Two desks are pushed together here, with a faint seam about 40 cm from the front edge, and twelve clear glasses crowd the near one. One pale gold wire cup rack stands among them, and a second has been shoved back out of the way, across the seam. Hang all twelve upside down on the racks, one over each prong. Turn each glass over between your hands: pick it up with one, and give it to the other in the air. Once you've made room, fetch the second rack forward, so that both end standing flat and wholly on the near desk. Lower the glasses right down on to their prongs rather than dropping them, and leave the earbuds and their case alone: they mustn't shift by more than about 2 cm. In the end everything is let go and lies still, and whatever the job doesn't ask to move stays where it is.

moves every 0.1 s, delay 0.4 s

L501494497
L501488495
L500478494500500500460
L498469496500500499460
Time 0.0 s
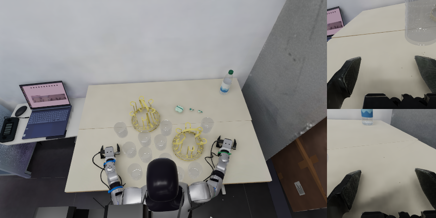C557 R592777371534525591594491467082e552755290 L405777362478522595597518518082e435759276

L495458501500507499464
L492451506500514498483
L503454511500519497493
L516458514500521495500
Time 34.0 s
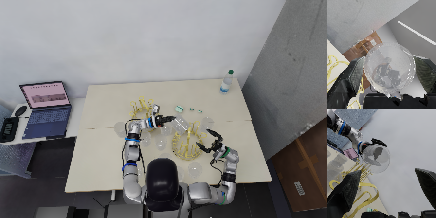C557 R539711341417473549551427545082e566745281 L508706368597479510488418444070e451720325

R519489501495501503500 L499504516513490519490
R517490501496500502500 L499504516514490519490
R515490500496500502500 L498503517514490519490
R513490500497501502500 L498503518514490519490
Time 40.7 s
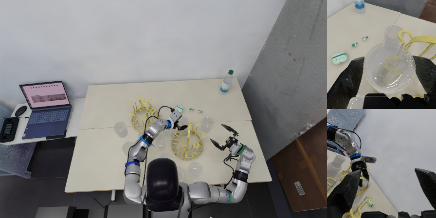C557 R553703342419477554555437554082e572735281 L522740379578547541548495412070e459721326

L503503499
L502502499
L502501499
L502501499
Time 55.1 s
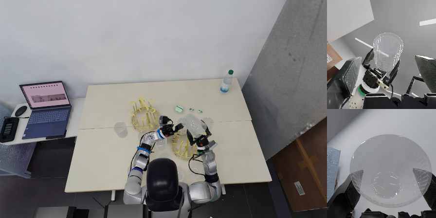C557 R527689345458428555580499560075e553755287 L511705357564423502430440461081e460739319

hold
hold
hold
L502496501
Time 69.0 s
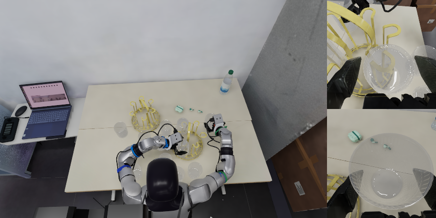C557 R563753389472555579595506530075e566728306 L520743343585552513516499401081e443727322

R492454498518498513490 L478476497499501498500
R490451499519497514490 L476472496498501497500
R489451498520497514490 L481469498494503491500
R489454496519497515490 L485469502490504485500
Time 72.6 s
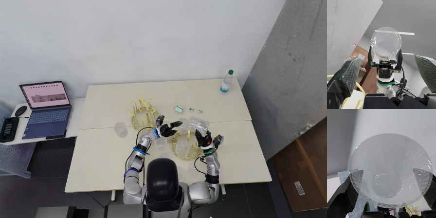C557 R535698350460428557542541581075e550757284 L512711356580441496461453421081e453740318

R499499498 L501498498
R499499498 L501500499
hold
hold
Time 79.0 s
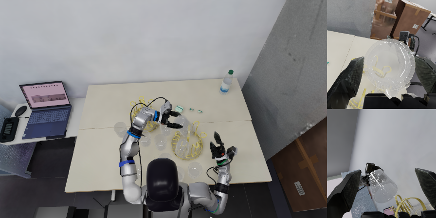C557 R553711341461427556540542582082e554754271 L514702358594533494502477403071e453700324

L487514510509495520490
L488515511508495519490
L492514510507497518490
L493512511506497515490
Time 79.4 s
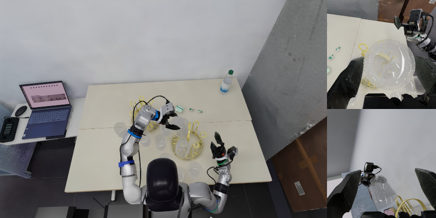C557 R553710340461427556540541582082e554755272 L511705358583555499507488401071e455694322

L492507513505496510490
L494504511503495505490
L496503509503496502490
L498504508503496501490
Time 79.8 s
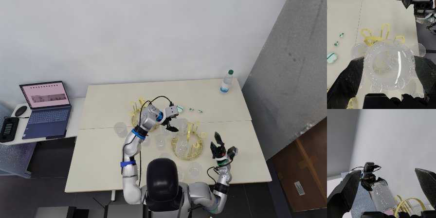C557 R554710340461427556540541582082e553755272 L510711358569572503508496400071e458692321

L499505507502496500490
L498504507501496500490
L498501506501497499490
Re497503504 L497499507501497499490
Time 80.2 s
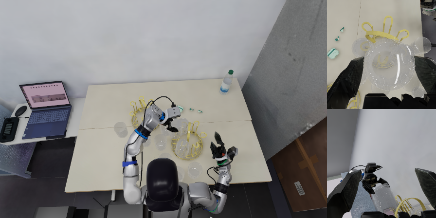C557 R554710340461427556540541582082e553755272 L510714359565576504508498400071e460692321

Re497503504 L497498506501497499490
L497496507501496499490
L497496506501496499490
L497496506501496499490
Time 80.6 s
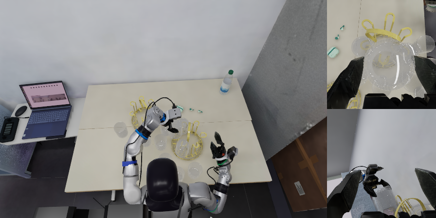C557 R554710340461427556540541582082e553755272 L510716360564576505509499400071e460693322

L497496505501497499490
L497497504
L498498503
L499499502
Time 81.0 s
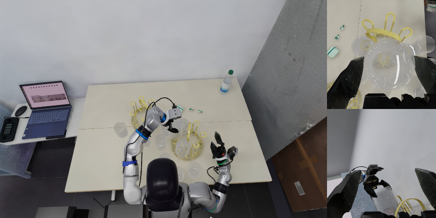C557 R554710340461427556540541582082e552756272 L510716360565576506511499401071e460693322

hold
hold
hold
hold
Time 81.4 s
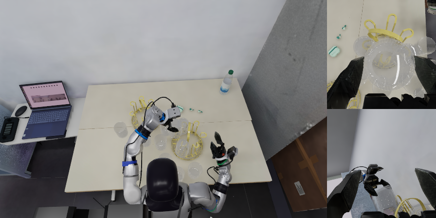C557 R554710340461427556540541582082e552756272 L509716361565575507513499401071e459693322

L500504499501503500490
L500507498502505500490
L500512498502506500490
L499514499501505499490
L503515499500505499490
L507514498499505500490
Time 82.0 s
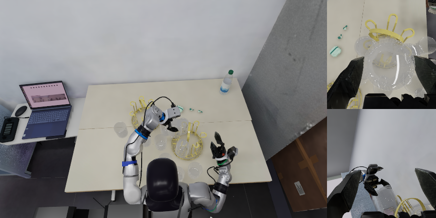C557 R554711340461427556540542582082e552756272 L509716361565575507510500401071e459694322

L508515498498506501490
L505518499498507502490
L500522502498506503490
L500524502498506503490
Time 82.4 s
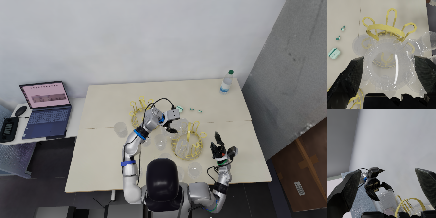C557 R554711340461427556540542582082e552756272 L510721361566575504504502400071e457696323

L500525501498505503490
L499526501499503502490
L499526501
L499525500500501502490
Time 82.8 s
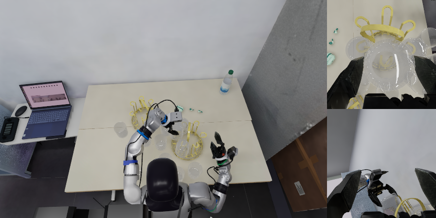C557 R554710340461427556540541582082e552756272 L512727360564577497495500400071e460699324

L500516499
L499514499
L499514500
L499515499
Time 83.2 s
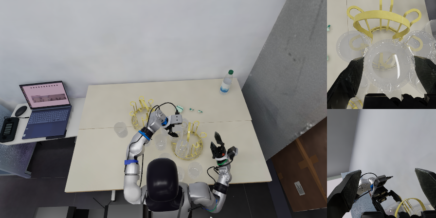C557 R554710340461427556540541582082e552756272 L512735361563578495493499400071e460703325

L499512499
L499511499
L499511499
L499510499
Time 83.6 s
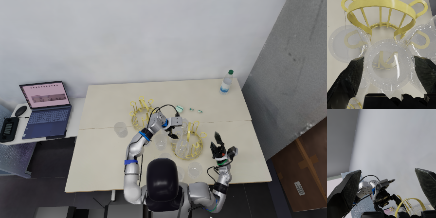C557 R554710340461427556540541582082e552756272 L512739361562579495493499400071e459706326

L500510499
L500507499
L500505499
L500503498
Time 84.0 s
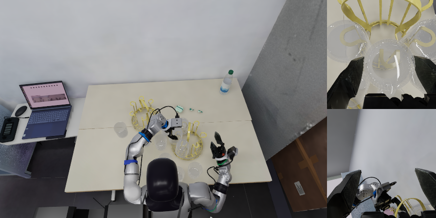C557 R554710340461427556540541582082e552756272 L512742361562579495493499400071e458708326

L500503498
L500503498
L500503499
L500502499
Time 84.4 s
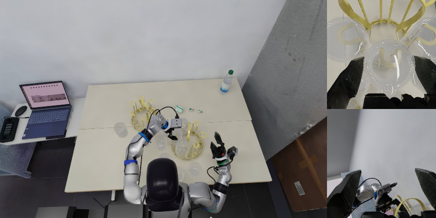C557 R554710340461427556540541582082e552756272 L512743361562579495493500400071e458708326

hold
hold
hold
hold
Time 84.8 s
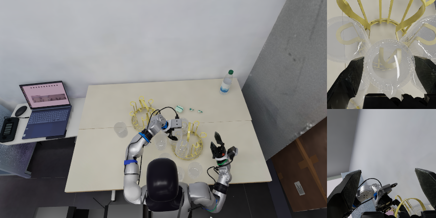C557 R554710340461427556540541582082e552756272 L512744361562579495493499400071e458709326

L500501500
L500502500
L500501499500500500514
L500500500501500500512
L500500500500500500510
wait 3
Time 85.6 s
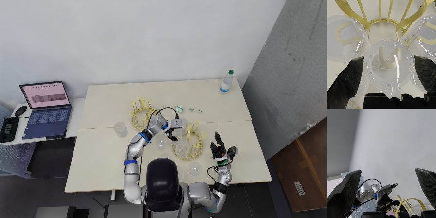C557 R554710340461427556540541582082e552756272 L512744361561579495492500400080e458709326

hold
hold
hold
L496493500
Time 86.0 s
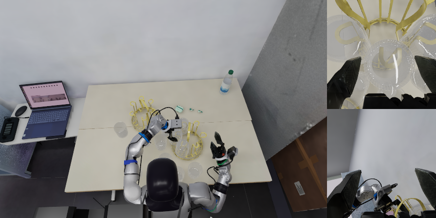C557 R554710340461427556540541582082e552756272 L512744361561579495493499400081e458708326

L491485501
L487476501
L485472502
L481471502500499499500
L476470503
L469480504501496496500
L464490505501494494500
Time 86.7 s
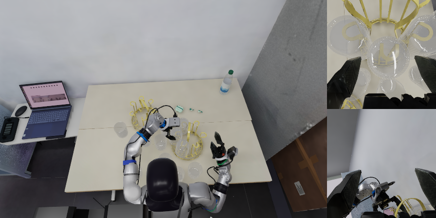C557 R554710340461427556540541582082e552756272 L507738361561579495493500400081e455705325

L463498503500493492500
L467504501500494492500
L466506503501493491500
L468509502501493491500
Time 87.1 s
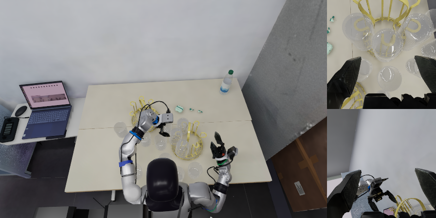C557 R554710340461427556540541582082e552756272 L496730363564577500499501400081e448703323

L478504502501495493500
L478505501501495493500
L474508501501494493500
L466512501501491492500
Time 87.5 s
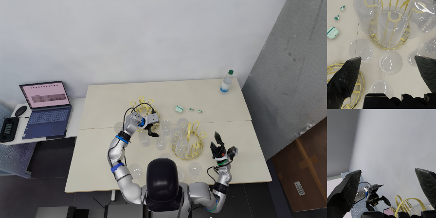C557 R554710340461427556540541582082e552756272 L481734364570571507510500400081e435706319

L479506500502494493500
L480506498502494493500
L475509498502492493500
L468513497502491493500
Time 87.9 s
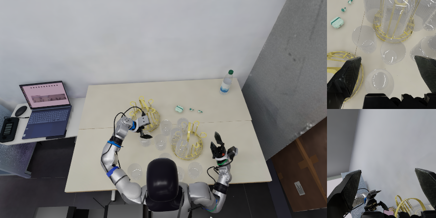C557 R554710340461427556540541582082e552756272 L471739364573567514519499402081e427710314

L478505499503494494500
L479507497503493494500
L475511495503491494500
L471515493502490493500
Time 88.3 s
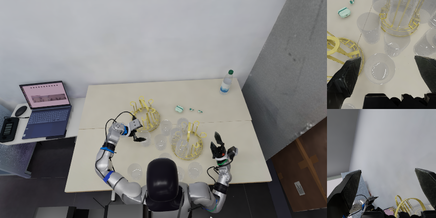C557 R554710340461427556540541582082e552756272 L460744363575563522529498404081e421714308

L483505497503494495500
L489506499503495496500
L490510499503494497500
L490514498502494496500
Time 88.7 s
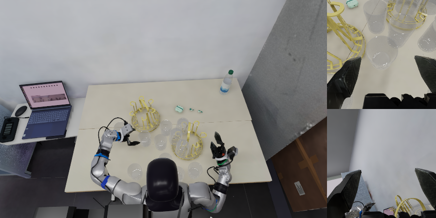C557 R554710340461427556540541582082e552756272 L451750360575559530539497408081e416717301

L493510499503495496500
L498507502502497497500
L501505503
L502504504
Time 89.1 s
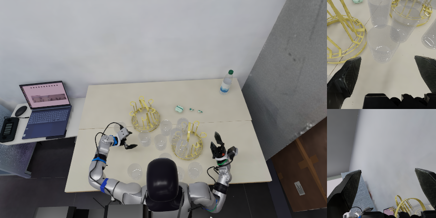C557 R554710340461427556540541582082e552756272 L448755358575556535544498410081e415719298

L502506503
L502508502
L501509501
L501507501
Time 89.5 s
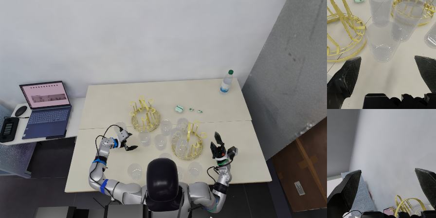C557 R554710340461427556540541582082e552756272 L449757359576553537545498411081e415721297

L499505500
L498503499
L497502499
L497502499
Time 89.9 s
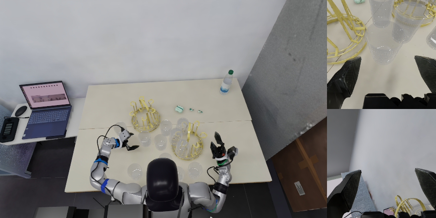C557 R554710340461427556540541582082e552756272 L450759360576553537545498411081e415722298

L496502500
L497501500
hold
hold
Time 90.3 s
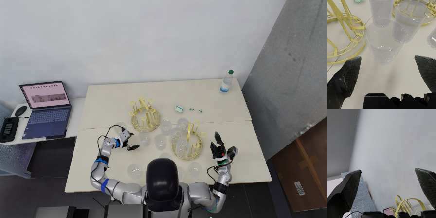C557 R554710340461427556540541582082e552756272 L450760360576553537545498411081e415722298

hold
hold
R500499499501500501500 L504502503
R499499497502500502500 L509505505
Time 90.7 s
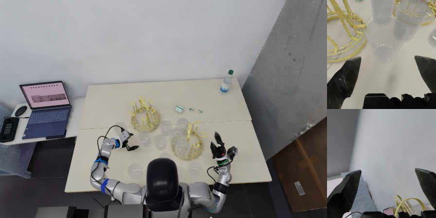C557 R554710340461427556540541582082e552756272 L449760360576553538546498411081e415723298

R499498496503500503500 L515509509
R498497495503500504500 L519512510
R497496494504500505500 L522515511
R497495493504499505500 L521516511
R498495492504499506500 L521516510
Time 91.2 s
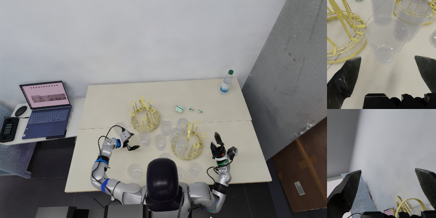C557 R554710340463426555540541582082e551757272 L452762361576553538546498411081e416724300

R498495492505499507500 L519515509
R497495492505500508500 L515511507
R497494492505500507500 L511507505
R496493492505500507500 L506503503
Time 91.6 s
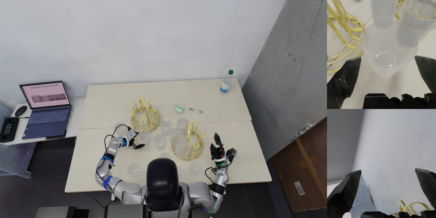C557 R553709337467421552538540584082e548758272 L459767365576552538546498411081e420728304

R497494492505499507500 L505501501
R497494493504499507500 L504500501500501501477
R496493494504499506500e486505504 L504499500500501501477
R496492497503499504500e488504506 L504499500500501501484
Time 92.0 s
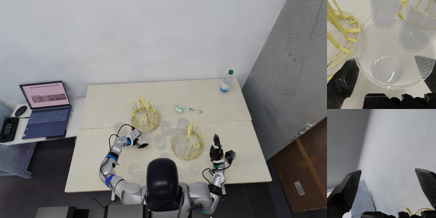C557 R552707335474416548535538585082e544759271 L463770367576553539547498412081e422730306

R496491500 L504499500500501500484
R496492503 L503490500500501500484
R497492504 L502480500
R497494503 L501467499
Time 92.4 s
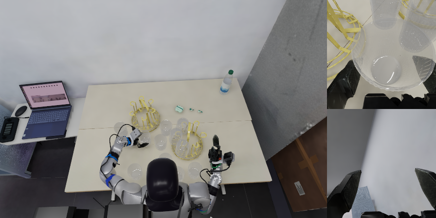C557 R552705332481412543532536587082e541761272 L463770367575554539547498412075e422730306

R498497502 L500456501501500497490
L502465501502500497490
L504464502502501493490
L505460503502502490490
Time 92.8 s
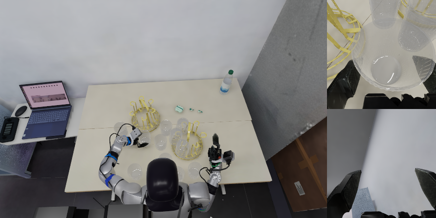C557 R551702333480412544533536587082e540761274 L462767367574556538546498411075e421727306

L503452506502501489490
L510451505502502486490
L517454502501503484490
Re495501503 L520457501501503483490
